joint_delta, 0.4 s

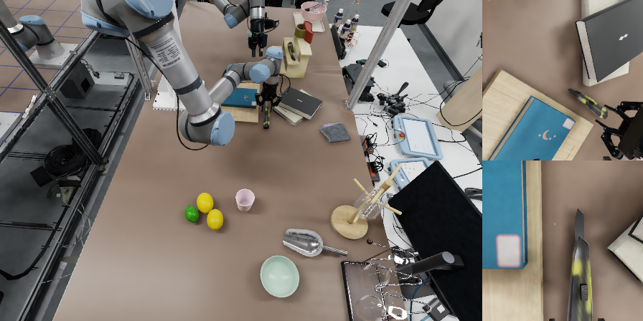R joints 36 -48 87 -96 111 -29, 498 -151 67, -1 -11 -99, 100 -1 0, 43. L joints -39 -117 -106 -127 -123 -117, 430 88 230, 7 -58 -81, 55 -66 51, 62. Camera 388 -1142 997, -1 57 -82, 100 6 3

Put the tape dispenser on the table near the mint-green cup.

R537449643396519467499 L389492454618404440501
